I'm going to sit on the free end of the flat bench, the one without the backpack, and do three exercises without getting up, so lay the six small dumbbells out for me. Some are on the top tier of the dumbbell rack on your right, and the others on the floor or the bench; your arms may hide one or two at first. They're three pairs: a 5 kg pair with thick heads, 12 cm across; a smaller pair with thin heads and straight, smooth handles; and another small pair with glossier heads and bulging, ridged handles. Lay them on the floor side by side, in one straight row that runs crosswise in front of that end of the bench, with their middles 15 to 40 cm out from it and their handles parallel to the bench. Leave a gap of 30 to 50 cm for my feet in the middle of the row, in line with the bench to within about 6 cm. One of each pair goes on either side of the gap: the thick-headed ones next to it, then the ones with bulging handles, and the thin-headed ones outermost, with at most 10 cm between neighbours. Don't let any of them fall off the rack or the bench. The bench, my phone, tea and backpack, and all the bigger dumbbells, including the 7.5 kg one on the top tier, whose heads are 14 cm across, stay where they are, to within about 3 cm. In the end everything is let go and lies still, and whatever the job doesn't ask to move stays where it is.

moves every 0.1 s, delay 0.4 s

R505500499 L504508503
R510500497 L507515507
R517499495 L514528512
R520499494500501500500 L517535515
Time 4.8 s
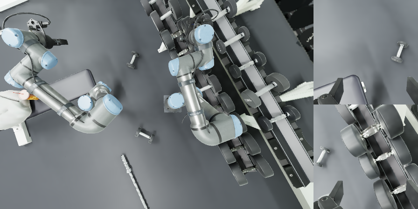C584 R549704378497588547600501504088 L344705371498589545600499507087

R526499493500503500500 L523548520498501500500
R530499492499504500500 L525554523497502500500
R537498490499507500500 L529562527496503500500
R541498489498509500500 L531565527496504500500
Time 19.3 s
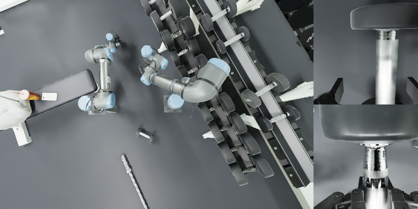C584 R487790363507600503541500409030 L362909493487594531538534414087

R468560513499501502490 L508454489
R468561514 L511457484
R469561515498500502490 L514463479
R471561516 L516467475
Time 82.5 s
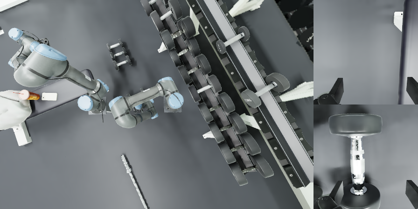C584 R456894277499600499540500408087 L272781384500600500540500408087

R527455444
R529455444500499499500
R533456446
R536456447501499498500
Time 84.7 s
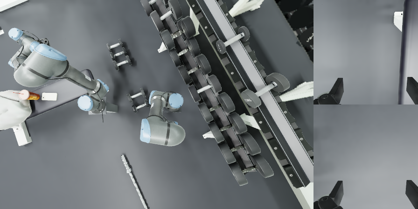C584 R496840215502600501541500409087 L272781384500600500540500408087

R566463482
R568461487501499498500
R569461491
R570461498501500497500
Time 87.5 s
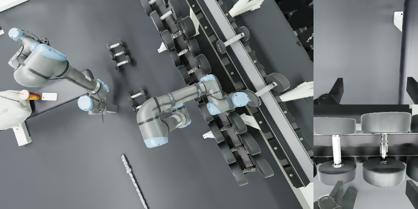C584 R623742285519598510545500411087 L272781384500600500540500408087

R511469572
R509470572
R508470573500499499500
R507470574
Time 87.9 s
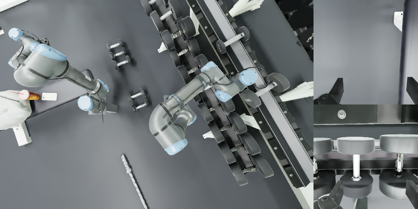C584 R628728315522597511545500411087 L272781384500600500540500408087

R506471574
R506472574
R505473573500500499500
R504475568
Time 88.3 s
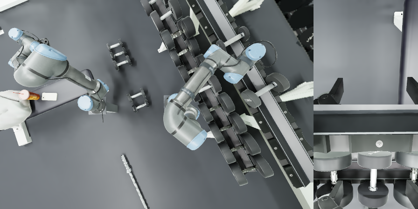C584 R631717342523597512546500411087 L272781384500600500540500408087

R503477563
R502481553
R502484546
R501489533
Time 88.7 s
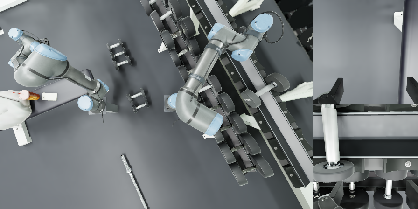C584 R632706369524596513546500411087 L272781384500600500540500408087

R501492526
R501496513
R501499506
hold
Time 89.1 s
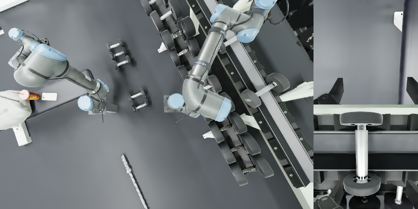C584 R633700386524596513546500411087 L272781384500600500540500408087

hold
R503508501
R505516502
R508527504
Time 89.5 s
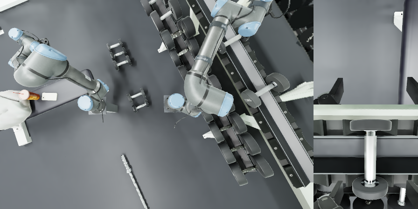C584 R633699390524596513546500411087 L272781384500600500540500408087

R510533505500501500500
R512539506
R512541506
R511542505
R511541505
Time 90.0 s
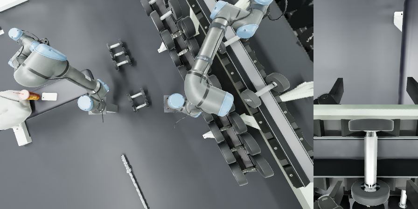C584 R635705391524596513546500411087 L272781384500600500540500408087

R510539504
R510537505
R508532503500501500476
R507527503500501500476
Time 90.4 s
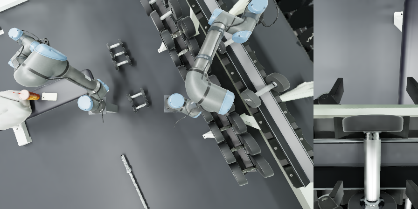C584 R639722393524596513545500411087 L272781384500600500540500408087

R505519502500501500477
R504515501500500500492
R502508500
R501504499
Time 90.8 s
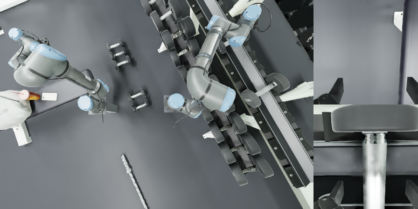C584 R642732395524596513545500411079 L272781384500600500540500408087

hold
hold
hold
hold
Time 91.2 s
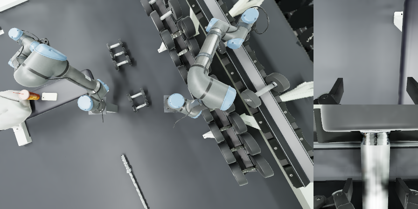C584 R643737395524596513545500411064 L272781384500600500540500408087

R500501500499500500460
R500501500499500500460
R500500501500500500460
R500499501501500500460
R501499500500500500467
R501499500500500500467
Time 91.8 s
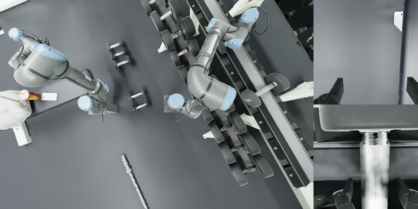C584 R643738395524596512545500411047 L272781384500600500540500408087

R501499500500500500467
hold
hold
hold
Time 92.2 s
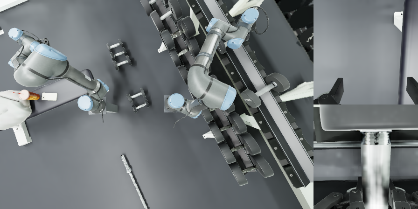C584 R643738395524596512545500411033 L272781384500600500540500408087

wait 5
R500498500
R500497500
R500494500
R499492500
R499486500
R499481501
R496473500
R493469499
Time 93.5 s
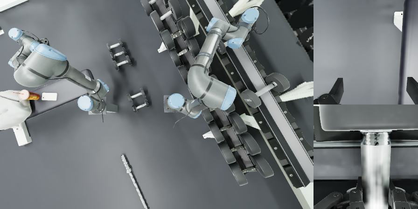C584 R643737394523597511545499411033 L272781384500600500540500408087

R484465497
R478465496
R465466493
R459466491
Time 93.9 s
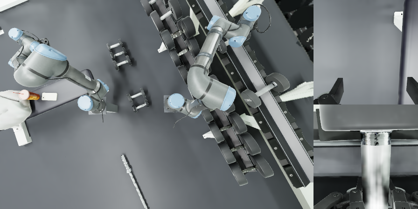C584 R642733394523597511545499411033 L272781384500600500540500408087

R447470488
R442474486
R436481485
R436485485
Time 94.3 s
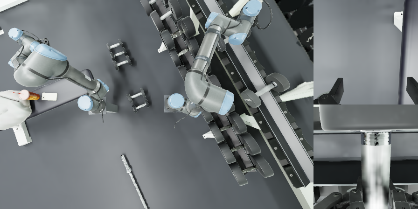C584 R633722391523597511545499411033 L272781384500600500540500408087

R435494485501500501490
R435499485
R435507486500501501490
R435511487
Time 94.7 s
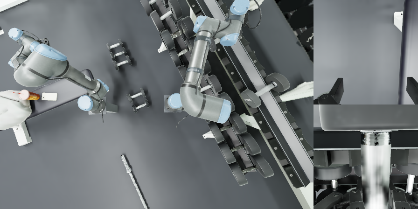C584 R608714385524597511545499411033 L272781384500600500540500408087

R437517487500501501490
R438520487
R440524487500500502490
R440527488
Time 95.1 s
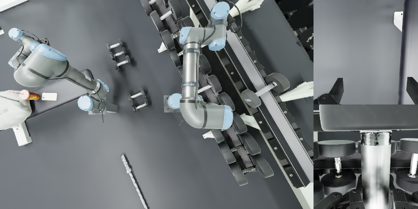C584 R587716380522597510544499410033 L272781384500600500540500408087

R442530487500500502490
R442532487
R444533487501501503490
R444534487
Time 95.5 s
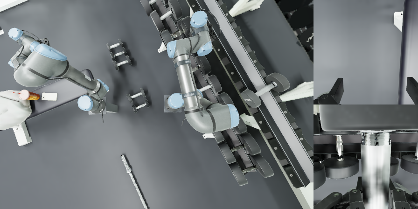C584 R564725375521597509544499410033 L272781384500600500540500408087

R446536486500501503490
R446537486
R449538486499500503490
R451538485
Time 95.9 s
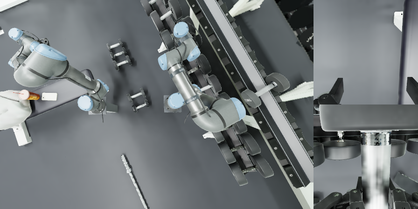C584 R541740368519598508543499410033 L272781384500600500540500408087

R457535486500500503490
R460532486
R466527489500501502490
R470525489
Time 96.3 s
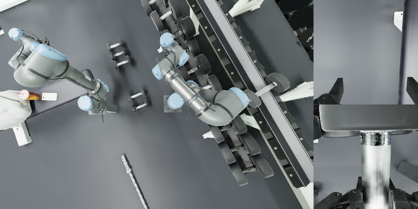C584 R522754362516598507543499410033 L272781384500600500540500408087

R476520492500501502490
R479517492
R485511495
R488509495
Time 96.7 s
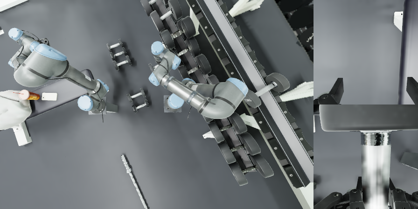C584 R511765358515599506543499410033 L272781384500600500540500408087

R493504498
R495501500
R498498501
R498498501
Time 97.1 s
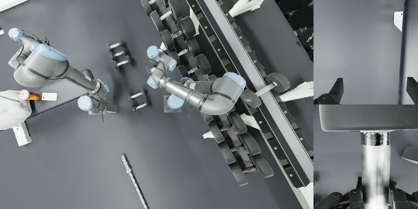C584 R504771354514599506542500409033 L272781384500600500540500408087

R498498501
R498498501
R498498501
R498498501
R498498501
R499498501
R499498501
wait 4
R496504498
R492508496499500501490
R485516492
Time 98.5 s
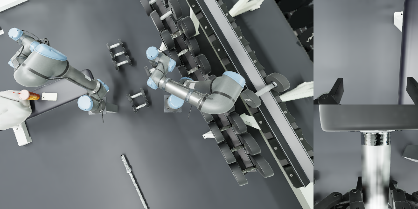C584 R503772354513599506542500409033 L272781384500600500540500408087

R482521490
R476528485499500501490
R473532483
R468539477499500502490
R466543475499500502490
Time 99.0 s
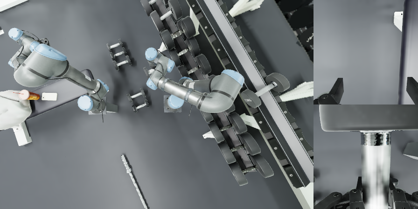C584 R498776352512599506542500409033 L272781384500600500540500408087

R465548470499501502490
R465550468499501502490
R467551463498501502490
R469551462
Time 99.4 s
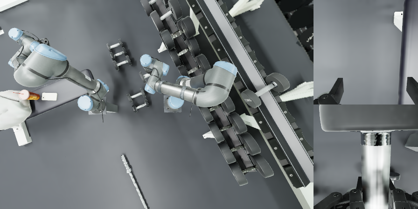C584 R487789345510599505542500409033 L272781384500600500540500408087

R473551459499500501490
R475551458499500502490
R479550456
R481550455499501502490
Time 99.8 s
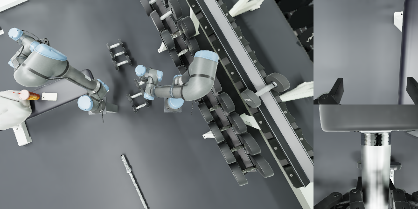C584 R475805334507600504541500409033 L272781384500600500540500408087

R485550453
R487549453499501501490
R489549451498500501490
R492549451
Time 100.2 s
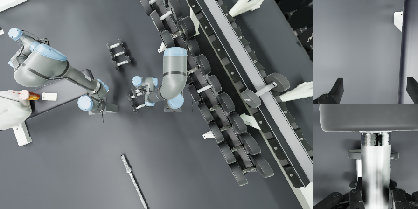C584 R465825316504600502541501409033 L272781384500600500540500408087

R495549450
R496549451500500501490
R499550451
R501550452499501501490
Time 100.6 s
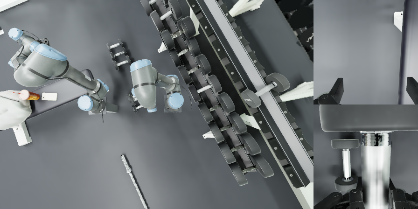C584 R460841301502600501540500409033 L272781384500600500540500408087

R503550453
R505551454
R508554458
R510557462500500500490
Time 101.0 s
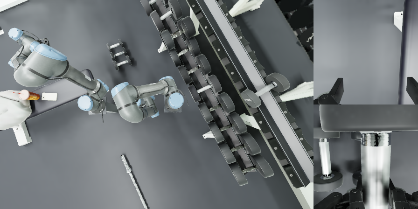C584 R458862280500600500540500409033 L272781384500600500540500408087

R513558470
R514559475
R515556486
R514553491
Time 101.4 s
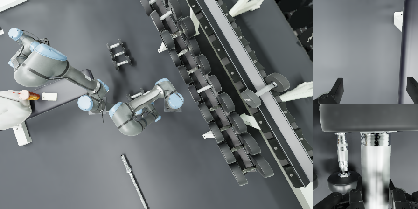C584 R459881264499600499540500408033 L272781384500600500540500408087

R511545498
R508541499
R504533501
R504529501
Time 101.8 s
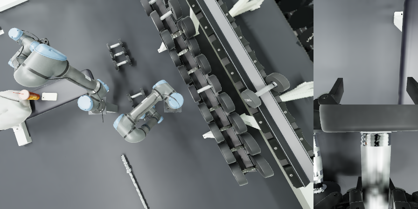C584 R464902256499600499540500408033 L272781384500600500540500408087

R502520502
R504516503
R503507502
R503503503
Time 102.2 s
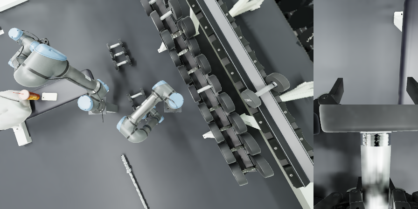C584 R465914255499600499540500408033 L272781384500600500540500408087

R502499502
R502499502
R502499501
R502499501
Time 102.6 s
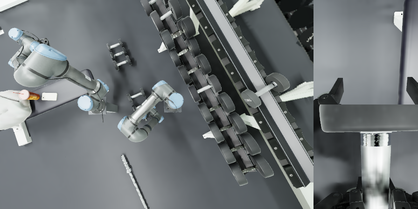C584 R465920255499600499540500408033 L272781384500600500540500408087

R502499501
R502499501
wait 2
R500500500500500501540
R500500500500500501540
R500500501500500500540
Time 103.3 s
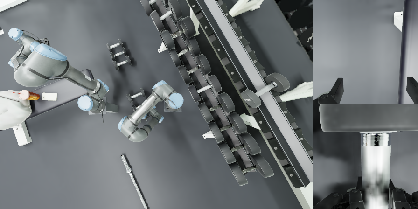C584 R465919256499600500540500408033 L272781384500600500540500408087

R502501503501500499540
R502493503501500499534
R502485501500500500521
R502472501500500500509
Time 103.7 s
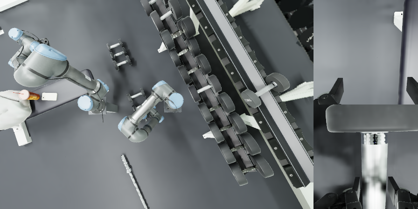C584 R465919255498600499540500408048 L272781384500600500540500408087

R501465501
R501453501
R501446501
R501438502
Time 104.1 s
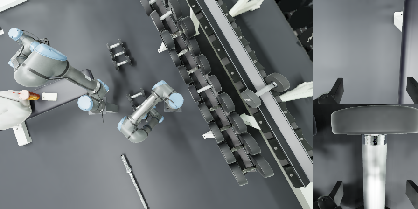C584 R465915256499600499540500408088 L272781384500600500540500408087

R501435501
R501439501
R501444501
R501455501
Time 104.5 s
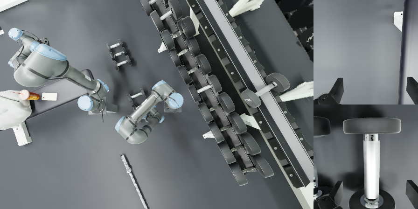C584 R466895256499600499540500408088 L272781384500600500540500408087

R501461501
R501472502
R501478502
R501490502
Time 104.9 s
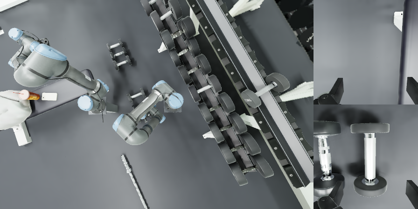C584 R466873256499600499540500408088 L272781384500600500540500408087

R501497501
R501501501
R501501501
R501501502
